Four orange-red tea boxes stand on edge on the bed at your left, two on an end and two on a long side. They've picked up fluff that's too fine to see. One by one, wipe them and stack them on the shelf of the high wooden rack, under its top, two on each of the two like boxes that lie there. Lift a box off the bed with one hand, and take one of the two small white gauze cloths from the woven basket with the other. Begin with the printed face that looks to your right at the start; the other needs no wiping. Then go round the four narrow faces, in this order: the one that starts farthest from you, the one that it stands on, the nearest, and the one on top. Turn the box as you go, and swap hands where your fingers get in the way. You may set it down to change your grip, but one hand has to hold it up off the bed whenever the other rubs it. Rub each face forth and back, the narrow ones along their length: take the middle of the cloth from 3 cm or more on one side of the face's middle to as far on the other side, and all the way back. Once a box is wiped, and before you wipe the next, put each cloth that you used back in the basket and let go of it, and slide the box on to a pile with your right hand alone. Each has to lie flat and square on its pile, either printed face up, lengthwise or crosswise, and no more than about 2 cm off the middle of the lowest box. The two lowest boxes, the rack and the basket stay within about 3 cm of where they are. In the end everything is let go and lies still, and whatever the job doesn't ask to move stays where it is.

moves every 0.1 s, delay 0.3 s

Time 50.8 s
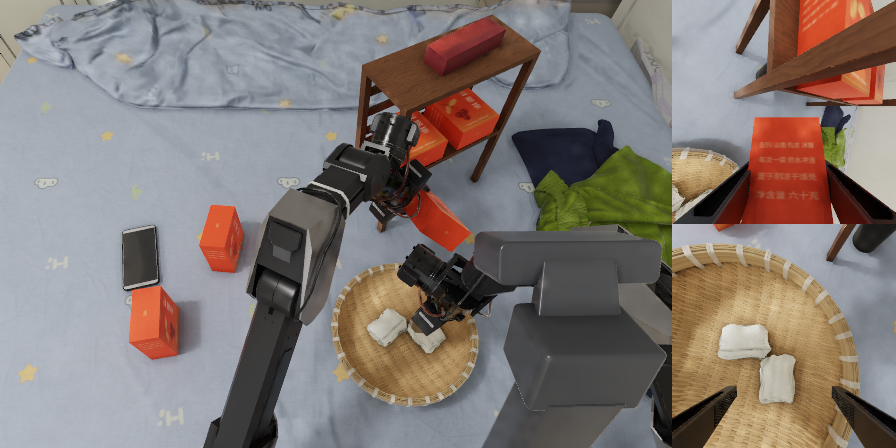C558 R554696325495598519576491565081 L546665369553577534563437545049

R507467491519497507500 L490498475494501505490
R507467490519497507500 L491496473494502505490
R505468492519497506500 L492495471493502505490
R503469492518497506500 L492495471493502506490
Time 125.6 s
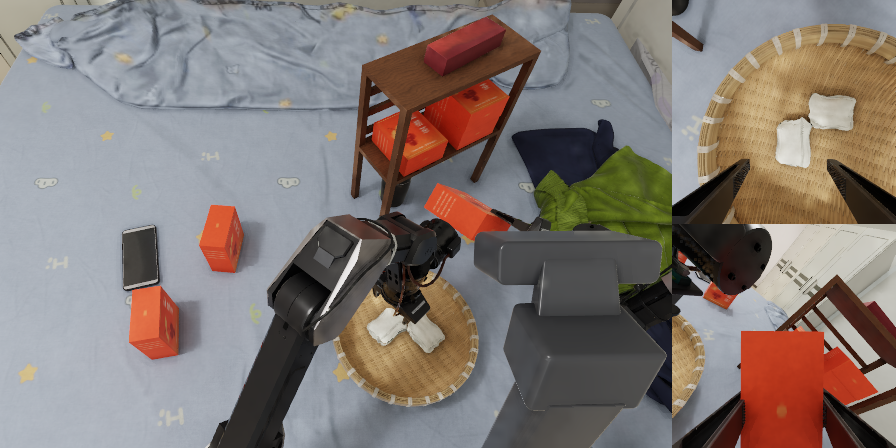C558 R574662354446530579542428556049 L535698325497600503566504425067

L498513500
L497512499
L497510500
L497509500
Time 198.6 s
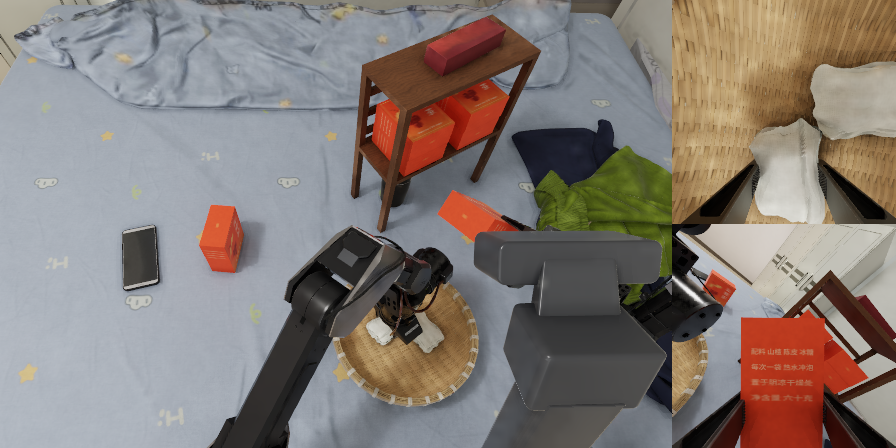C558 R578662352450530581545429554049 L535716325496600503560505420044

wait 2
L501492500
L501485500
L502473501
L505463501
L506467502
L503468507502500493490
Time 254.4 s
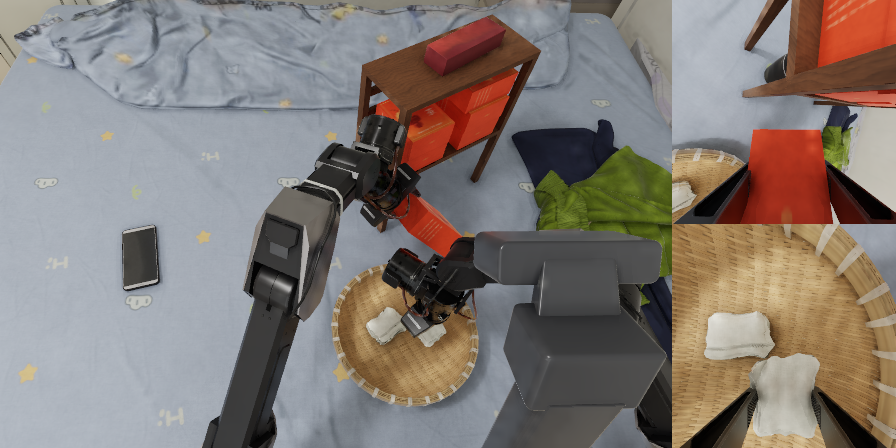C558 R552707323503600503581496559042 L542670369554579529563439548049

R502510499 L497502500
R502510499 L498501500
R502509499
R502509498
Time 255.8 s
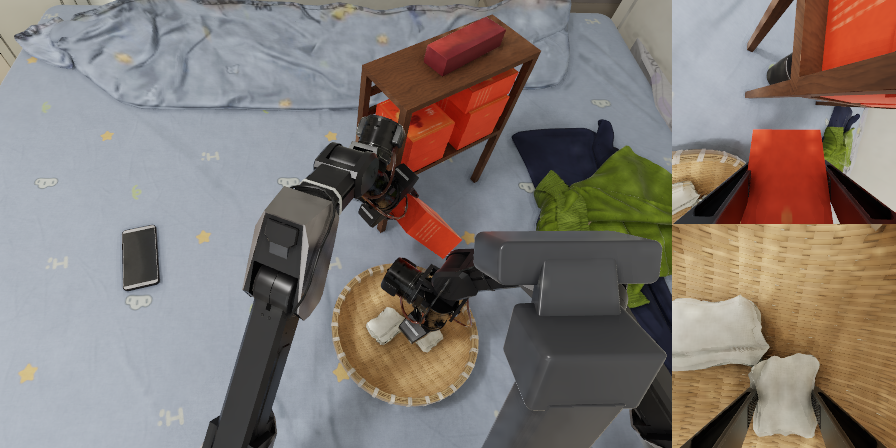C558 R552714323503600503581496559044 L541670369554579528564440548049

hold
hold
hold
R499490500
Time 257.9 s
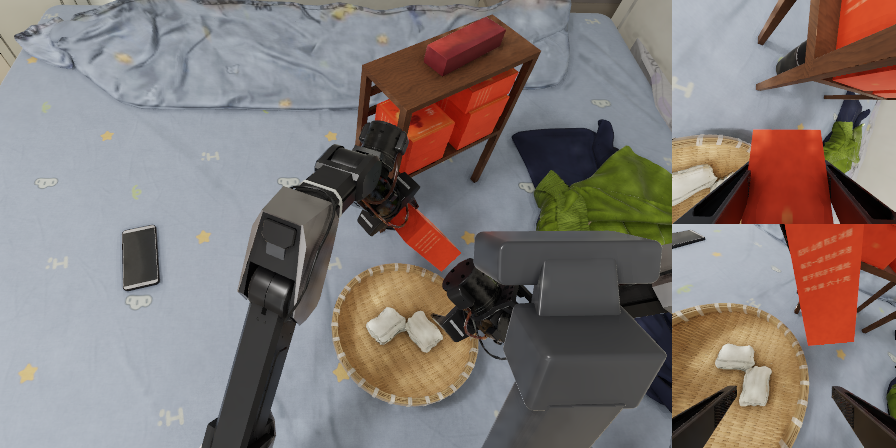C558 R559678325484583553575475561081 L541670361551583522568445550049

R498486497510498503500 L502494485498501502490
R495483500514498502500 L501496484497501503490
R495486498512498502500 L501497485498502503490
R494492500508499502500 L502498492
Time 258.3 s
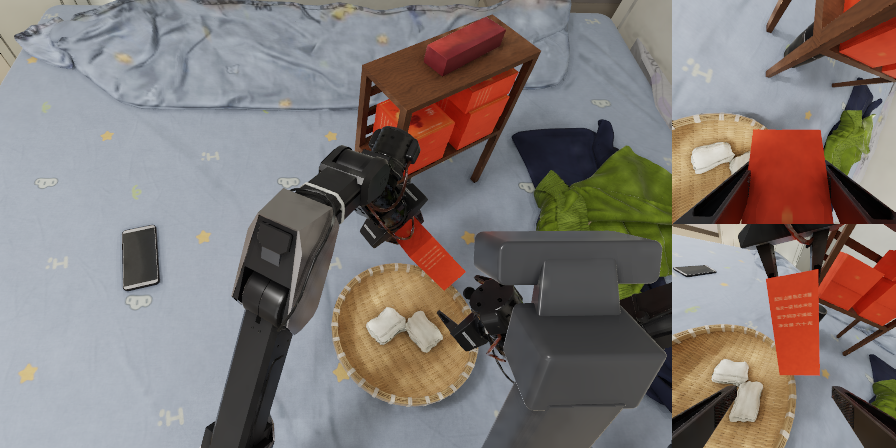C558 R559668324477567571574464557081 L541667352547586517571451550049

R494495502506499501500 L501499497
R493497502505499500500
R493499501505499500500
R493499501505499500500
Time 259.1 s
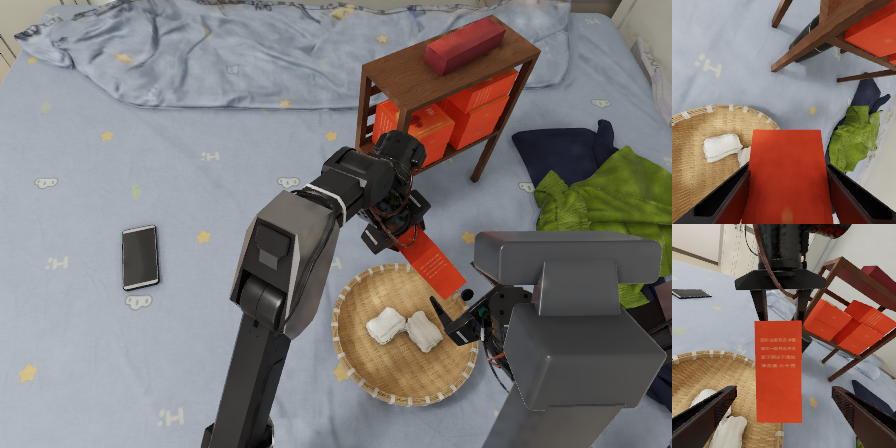C558 R555661326473549583574456550081 L541666348545588514574454550049

R500502499
hold
hold
hold
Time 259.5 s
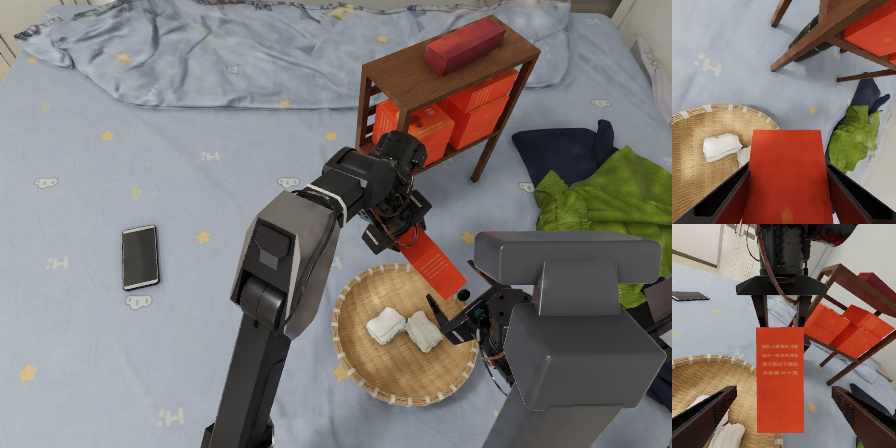C558 R554661327473547584574455549081 L541666348545588514574454550049

hold
R496507507
R492512516501499499500
R492516520501500499493
R494515521500501500493
R495511515500500499488
R497507511500501499492
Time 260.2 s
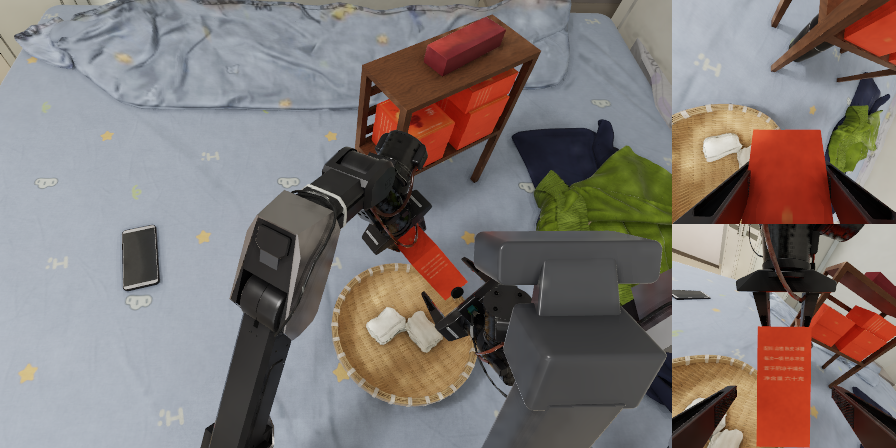C558 R551664331472546584573454550078 L541666348545588514574454550049

R498503506500500500460
R499501503500500501460
R500500501500500501460
R499500500500500500460
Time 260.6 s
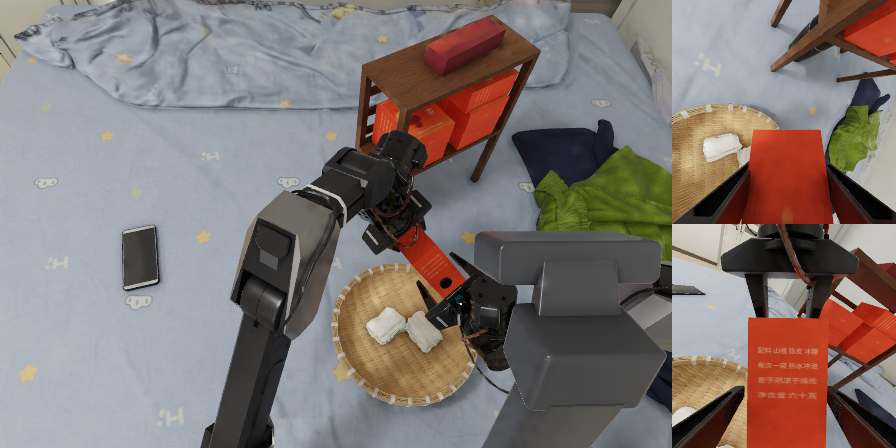C558 R550667335473547584573453549054 L541666348545588514574454550049

R499499501500500500460
R499500501500500500460
L501500500499500499523
L501500500499500499523
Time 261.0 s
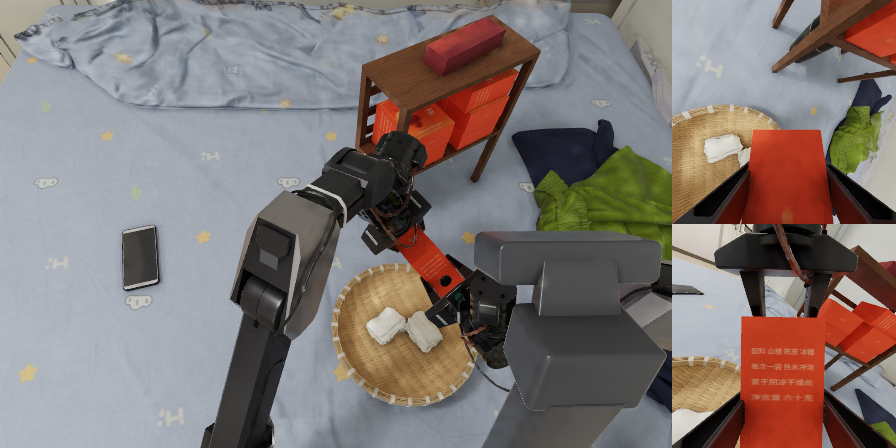C558 R550667335473546584573453549049 L541666348545588514574455550049

L500500500500500500519
R500498501 L499502501
R500497501
R500497501
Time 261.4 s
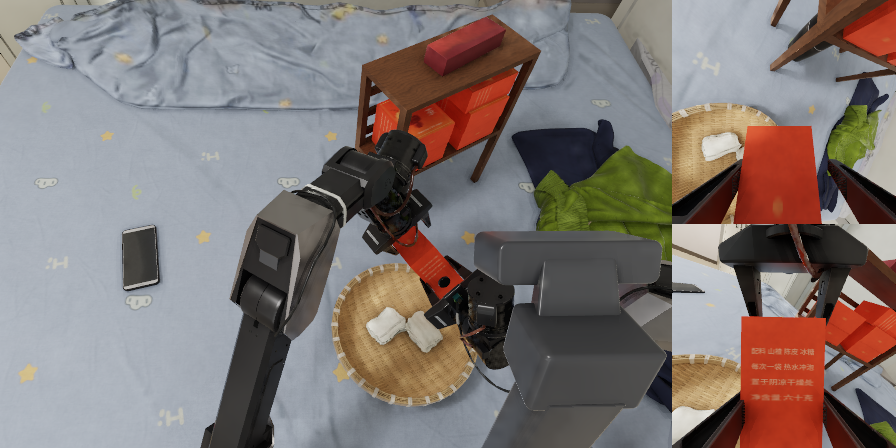C558 R550669335474547584572452550049 L541665348546588514573453550071

R501497500
R501498500 L496494499
L493488498
L487476497
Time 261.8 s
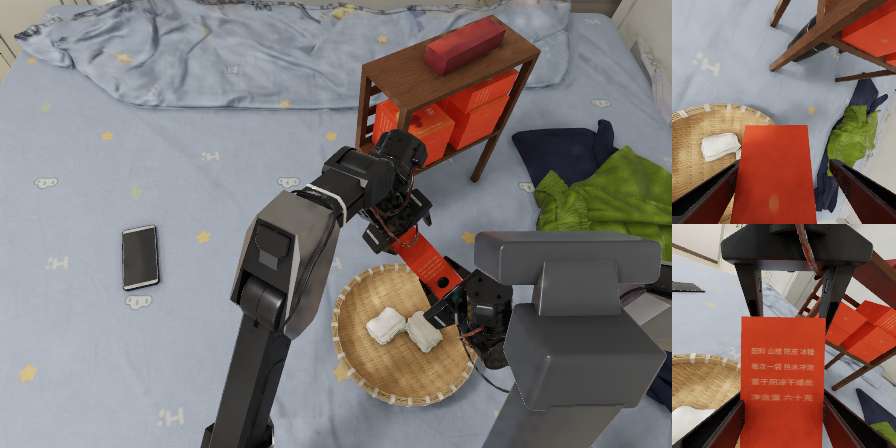C558 R550668335474547584573452550049 L541665348546588514573453550071

L483467497
L488475500
R511502508502496498490 L490486499503503500495
R522504516504492496490 L490493494502508503495
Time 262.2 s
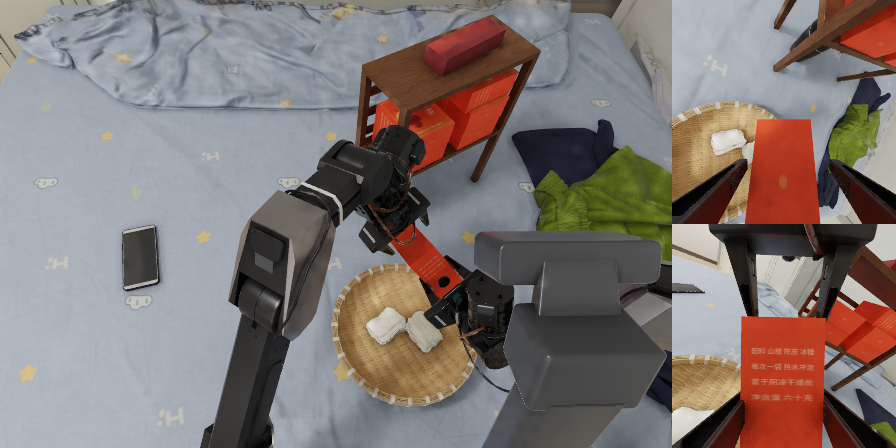C558 R550668335473547584573453549049 L538659346545589513574455550071

R532502523506492496490 L490499492501510504500
R532497525508491496490 L493502494503510503500
R528494522507493497490 L494505495502509503500
R528493522507493497490 L495508493501510504500
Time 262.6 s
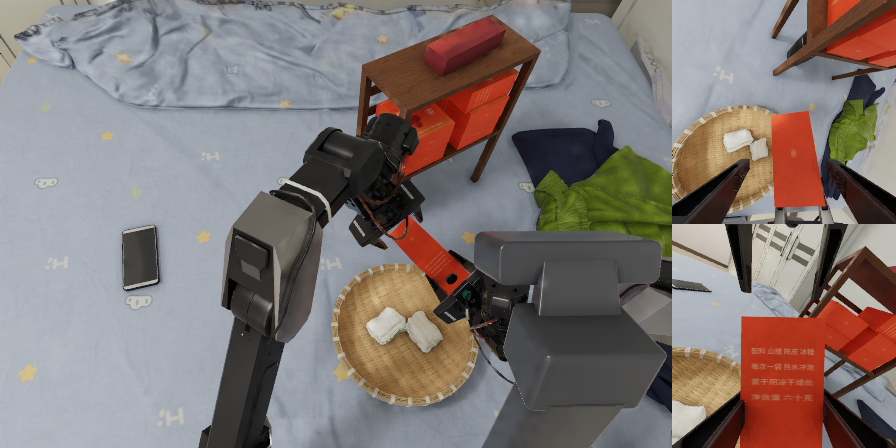C558 R555669340465544583564447555049 L535655344544589512580455541067

R527491523509491496490 L496510493502512505500
R526492521508493497490 L496511493502511505500
R526492521507494497490 L496515492502513506500
R525491522508492497490 L497519490502517507500
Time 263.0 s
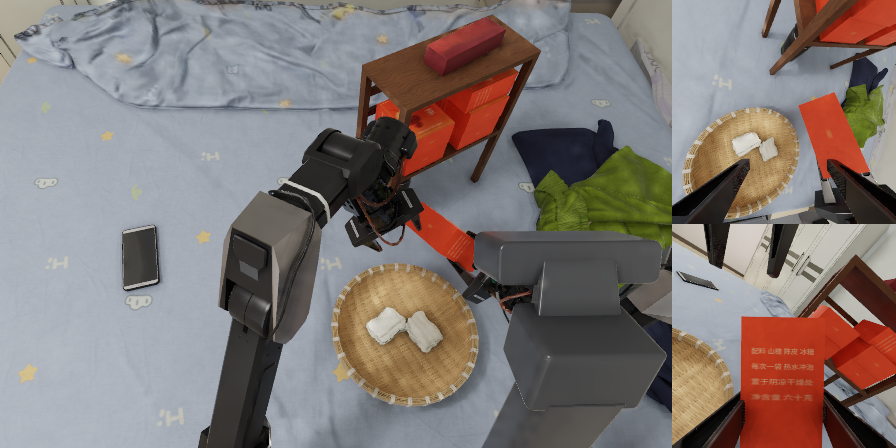C558 R564667348456537582554439557049 L533657343542590509586457528067

R517493515506496498490 L499522489502518507500
R509496508 L499524490502518507500
R499498501 L499526490502519507500
R499498500 L499526490502519508500
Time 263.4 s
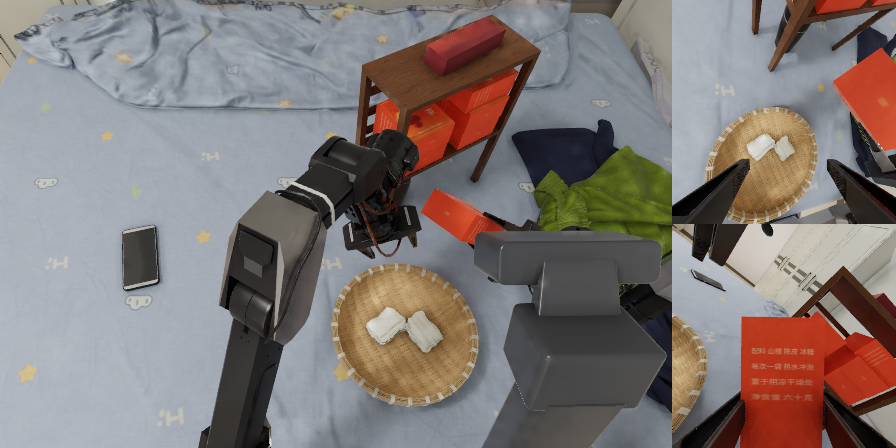C558 R574664357449531581545430555049 L532663339534594504594465504067

R499498500 L500526490501518508500
R499498500 L501526490501518507500
L500527491502518507500
L500526490502519508500
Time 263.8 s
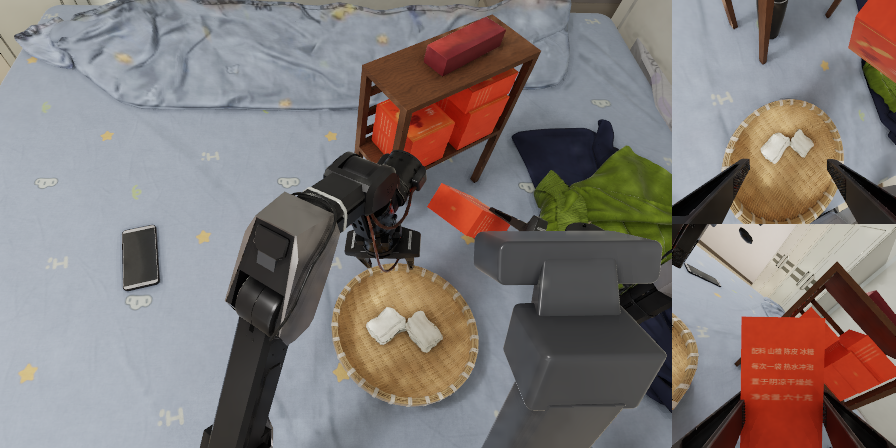C558 R574664357449530581545430555049 L532672336525597500594476477067

L500526489501519508500
L501526489501518507500
L501527489501518508500
L502526489502519508500
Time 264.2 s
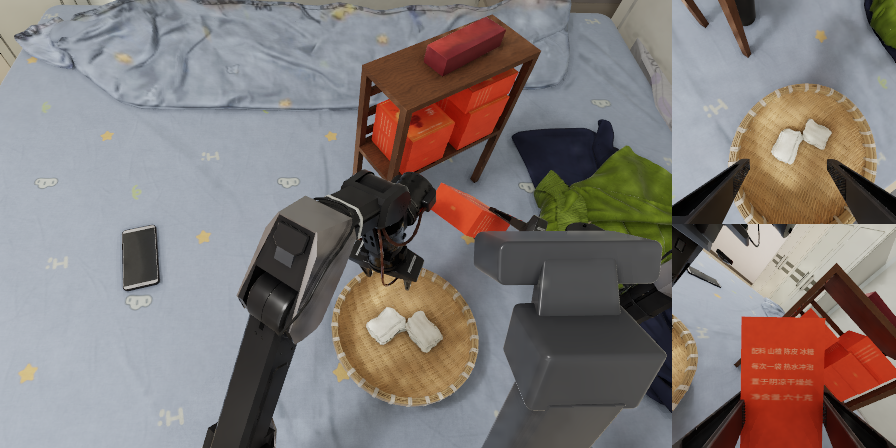C558 R574664357449530581545430555049 L532681334516599499588485455067

L504525487502518508500
L504525486502516508500
L506524484502514506500
L506522484501511505500
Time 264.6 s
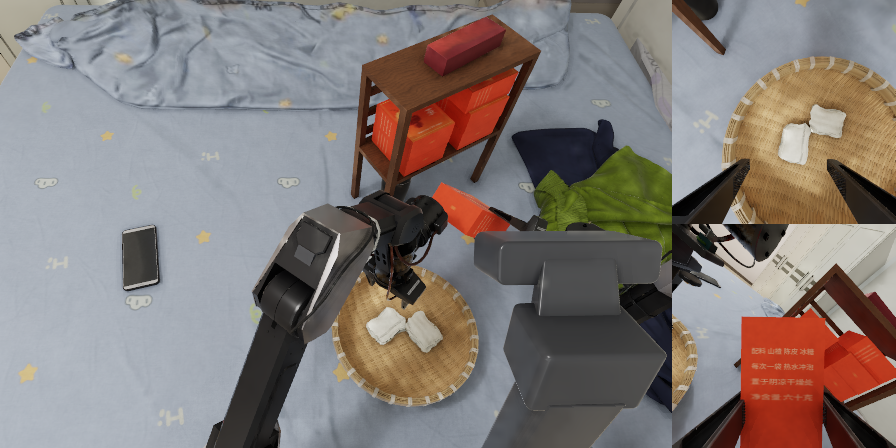C558 R574664357449530581545430555049 L533691330504600500572497431067

L504516487500507504500
L501514493500503502500
L499514498
L498513499
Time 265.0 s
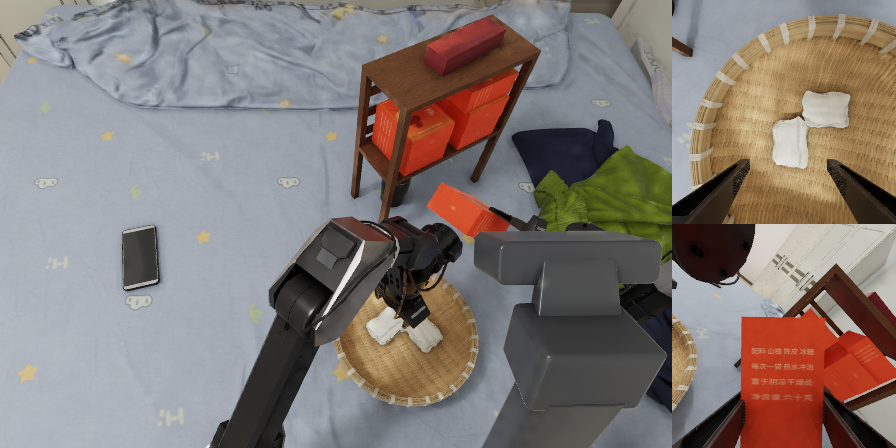C558 R574664357449530581545430555049 L535699325497600503561504421067

L498512499
L497511499
L496510500
L496510500
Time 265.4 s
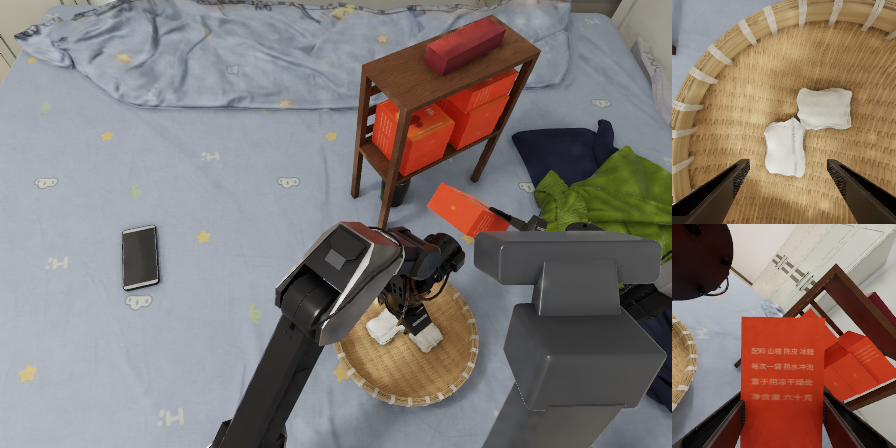C558 R574664357449530581545430555049 L536702325498600504560504420067

L497510500
L497507499
L497504499
L497502500
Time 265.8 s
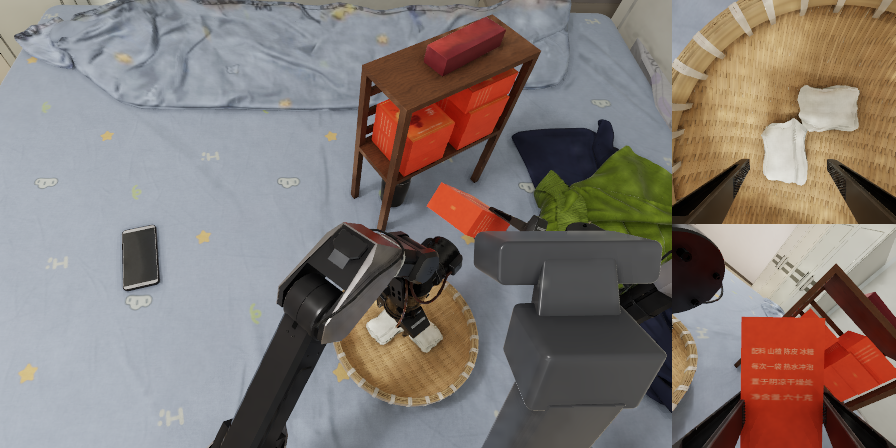C558 R574664357449530581545430555049 L536706325497600504560504420067

L498502500
L498502500
L498502500
hold
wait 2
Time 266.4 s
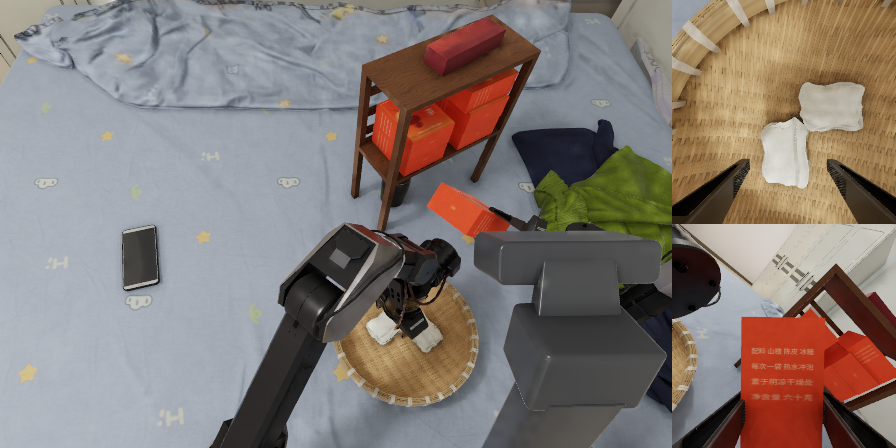C558 R574664357449530581545430555049 L536707325497600503560504420067

hold
L500507500500501500500
L500512500500502500500
L498511499
L498510499
L499508500500501501500
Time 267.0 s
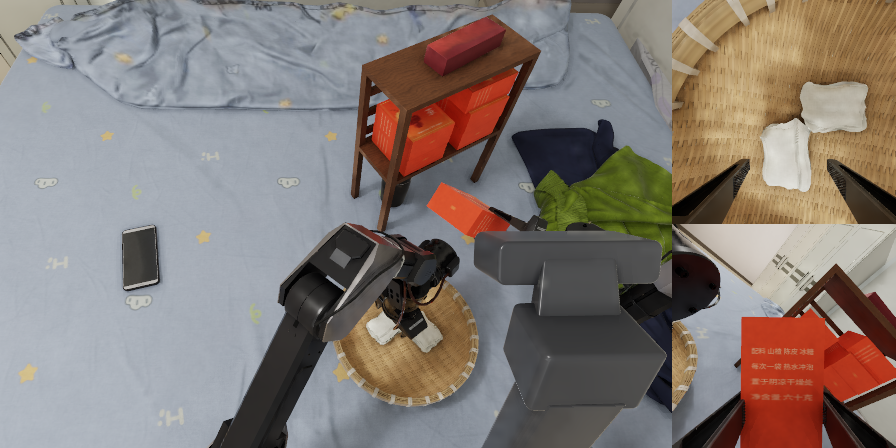C558 R574664357449530581545430555049 L536708325497600504559505420067

L499508500
L500507500
L500507500
L499508500
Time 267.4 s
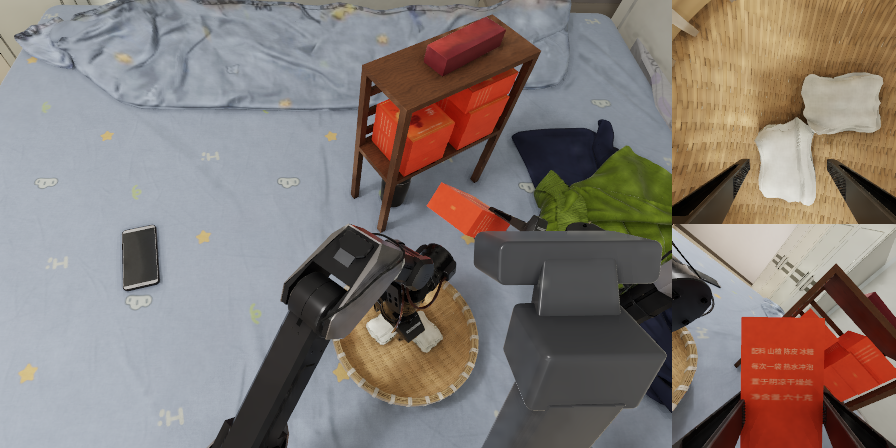C558 R574664357449530581545430555049 L535712325496600503558505419067

L499505500
L499503500
L500502500
L500502501500500500460
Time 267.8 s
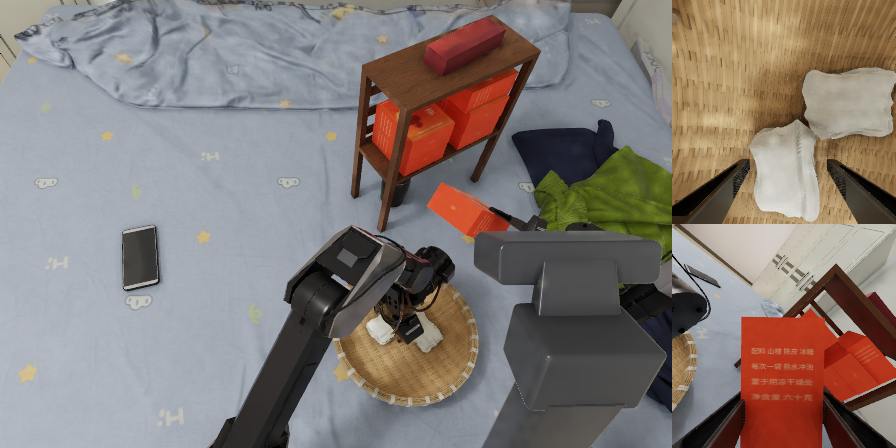C558 R574664357449530581545430555049 L535715325496600503558505419067

L500501500500500500460
L500500500500500500460
L500500500500500500460
L500500500500500500460
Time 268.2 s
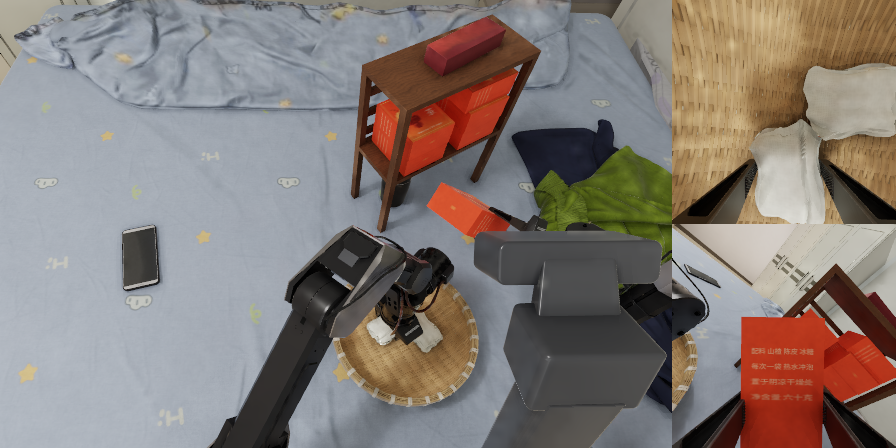C558 R574664357449530581545430555049 L535715325496600503558505418044

L500500500500500500460
hold
hold
hold
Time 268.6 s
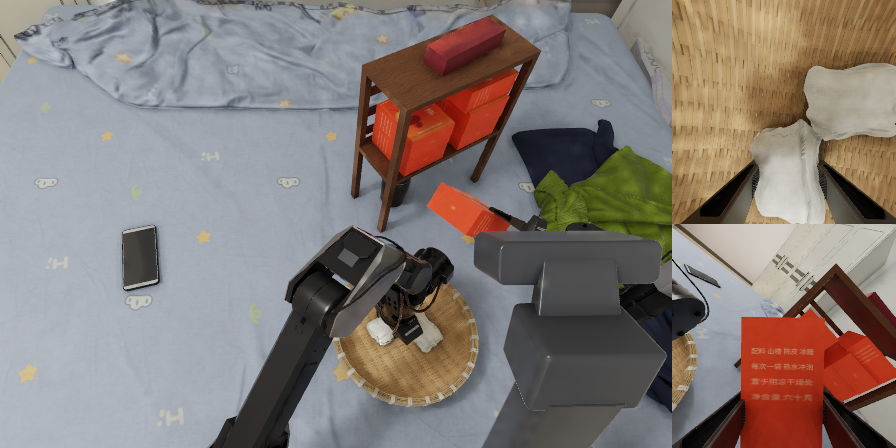C558 R574664357449530581545430555049 L535715325496600503558505418044

hold
L500492500
L501485500
L502472500
L505461502
L506466503502500498490
L505469509502498491490
L502469512501496486490
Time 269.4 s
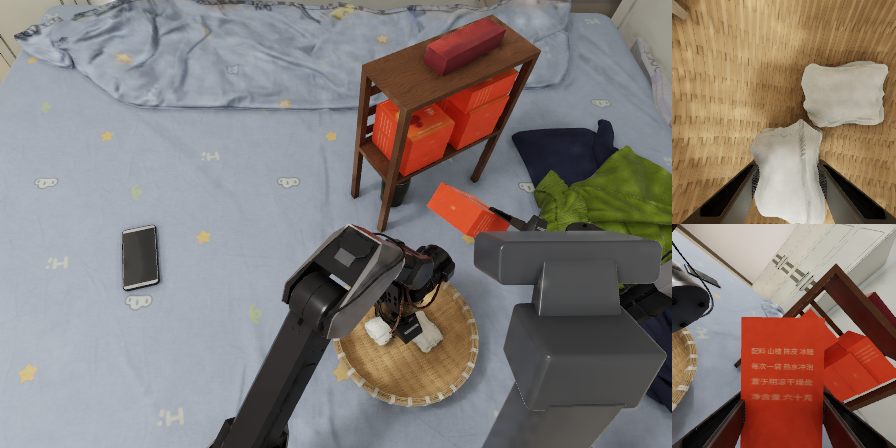C558 R574664357449530581545430555049 L534710324494600501557504418044

L500464518502494483490
L501461522503493480490
L500473515502496487490
L498473513503497489490
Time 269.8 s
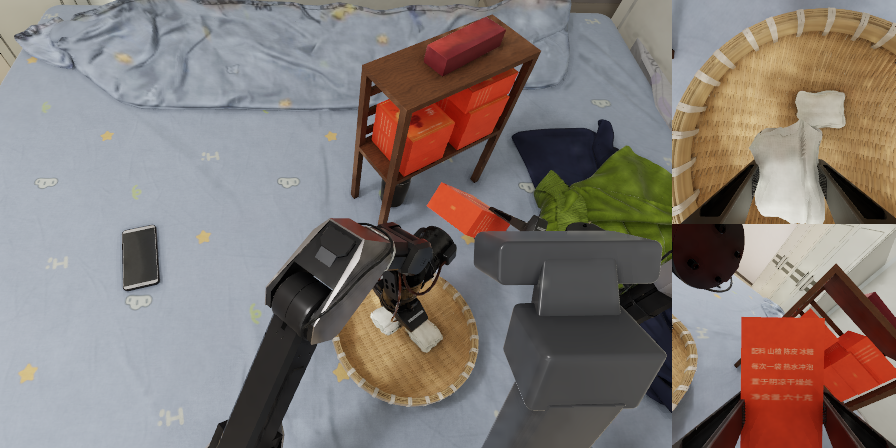C558 R574664357449530581545430555049 L536697327510600502561495421044

L501469513503497485490
L499472513503497488490
R494500496 L497468514504497488490
R488499492 L500464513505498486490
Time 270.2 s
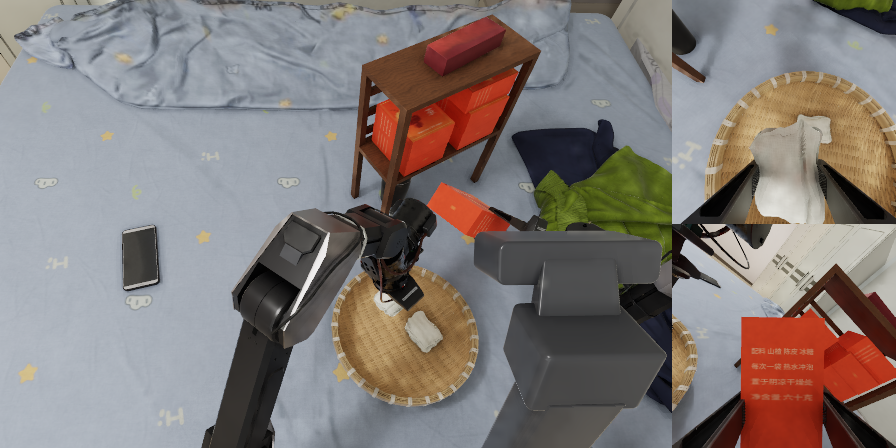C558 R574664357449530581545430555049 L537688332527596504562486423044

R486500490 L498465513505498487490
R485502489 L496463511506498487490
R484503488 L494461510506498487490
R483504487 L494462509506499488490
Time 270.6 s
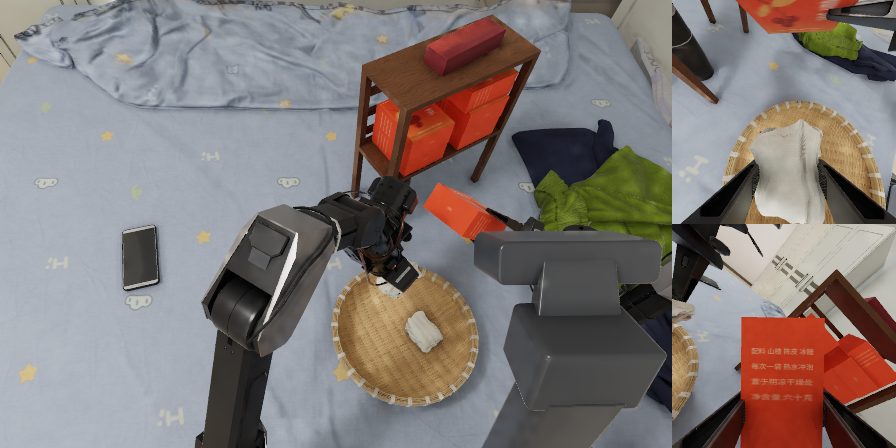C558 R570662355449529581546429554049 L536675337545589510561478424044

R483504486 L493460508507499487490
R482504486 L492462506507500487490
R483504487 L490465504506500489490
R490504493 L493478503504499494490
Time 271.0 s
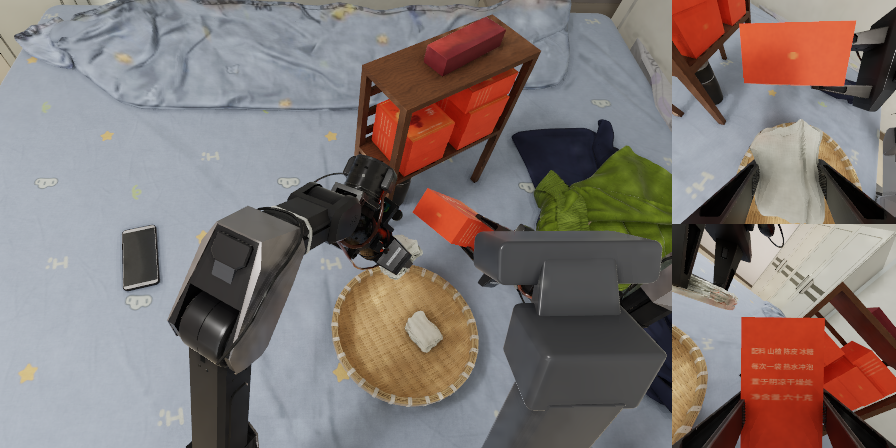C558 R565661350449529581546429554049 L535662340560579517557473423044

R489503493 L494482502504500495490
R488502492 L495483501503501494490
R486502490 L494484501503500494490
R489503492 L495484501503500495490
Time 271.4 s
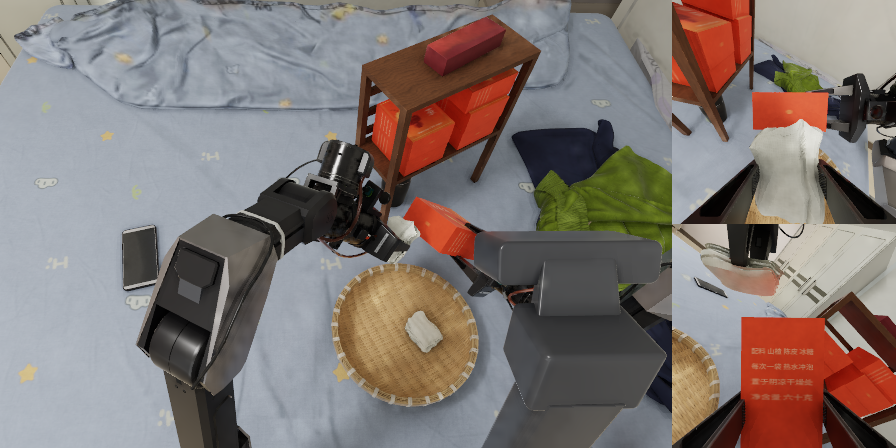C558 R561662347449529581546430554049 L533653341567571521554472421044

R493503495 L496489500502500497490
R493504496 L500496501
R493503496 L503501501
R492503495 L505503501
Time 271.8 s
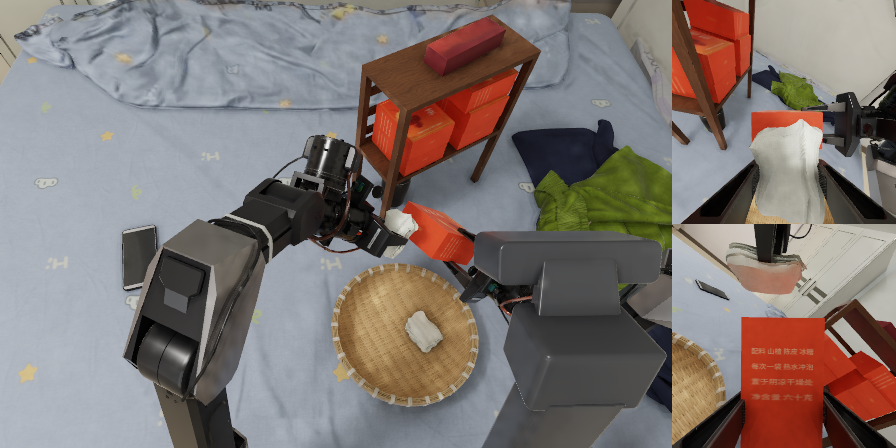C558 R556661344449529581546430555049 L531648341572565523552471420044

R493503495 L506504501
R493504495 L507505500
R494504496 L505504499
R496504497 L503502499
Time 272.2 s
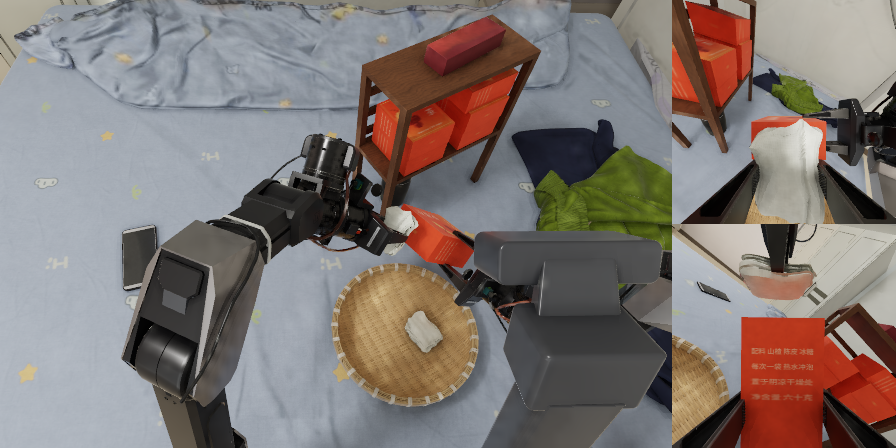C558 R554661342449529581546430554049 L532648342573564524552471419044

R499503499
R500503500
R500503500
R500503500
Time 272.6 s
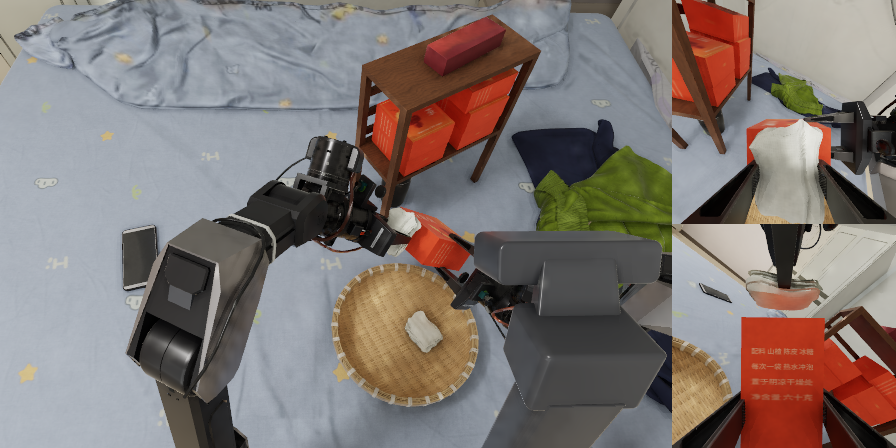C558 R553661341449529581546430555049 L533649342573565523551471419044

R500503500
R500503500
hold
hold
